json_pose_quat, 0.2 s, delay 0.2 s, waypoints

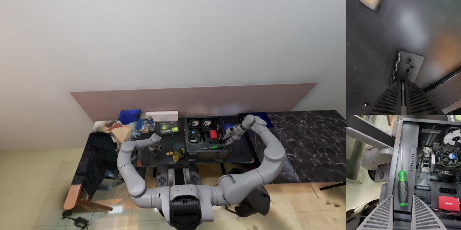R 456 -410 292, -3 35 -94, 100 8 0, 38. L 528 267 20, 13 22 -97, -85 52 1, 6. Camera -103 38 1414, 62 0 -78, -3 -100 -2
{"right": {"position": [0.456, -0.410, 0.292], "rotation": [0.133, -0.667, -0.723, -0.121], "gripper": 0.038}, "left": {"position": [0.528, 0.267, 0.020], "rotation": [0.109, -0.483, 0.866, 0.066], "gripper": 0.006}}

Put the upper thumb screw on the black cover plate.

{"right": {"position": [0.457, -0.410, 0.293], "rotation": [0.131, -0.666, -0.724, -0.122], "gripper": 0.040}, "left": {"position": [0.531, 0.267, 0.023], "rotation": [0.111, -0.480, 0.868, 0.065], "gripper": 0.000}}
